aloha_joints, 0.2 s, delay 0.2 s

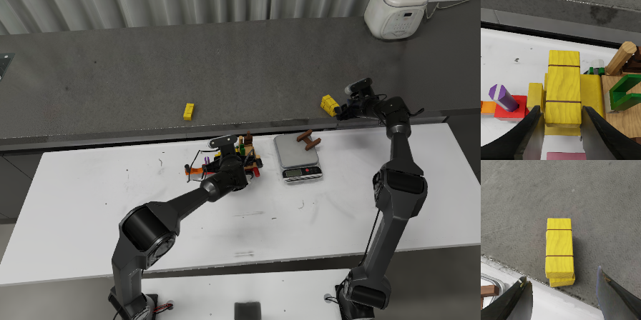R joints -19 126 -113 45 49 -66, 584 -367 164, 68 31 -66, 45 -89 4, 49. L joints -46 111 -82 51 48 -86, 414 44 128, 70 12 -71, 17 -99 0, 28. Camera -98 10 933, 53 -1 -85, -5 -100 -2
[-0.797, 1.937, -1.436, 0.882, 0.839, -1.505, 0.28, -0.332, 2.198, -1.965, 0.788, 0.854, -1.148, 0.50]

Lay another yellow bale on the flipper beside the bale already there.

[-0.797, 1.937, -1.436, 0.882, 0.839, -1.505, 0.22, -0.336, 2.194, -1.958, 0.876, 0.825, -1.167, 0.51]
